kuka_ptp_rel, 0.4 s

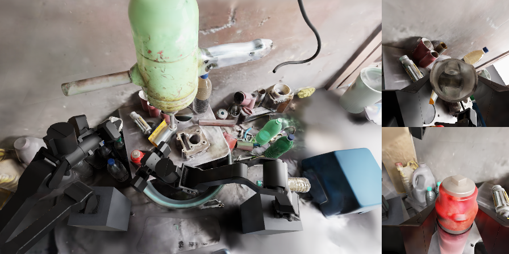R joints 81 119 65 39 20 6, 146 186 115, 48 84 -26, 87 -49 -1, 40. L joints -28 27 35 -29 0 -45, 216 248 238, 83 -43 -36, -9 -74 66, 42. Camera -126 1 835, 50 -1 -87, 2 -100 2

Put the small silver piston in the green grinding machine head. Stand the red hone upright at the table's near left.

R: PTP_REL {A1 -0.05, A2 -0.15, A3 -0.09, A4 -0.09, A5 -0.04, A6 0.07}
R: GRIP(69.9)
L: GRIP(0.0)
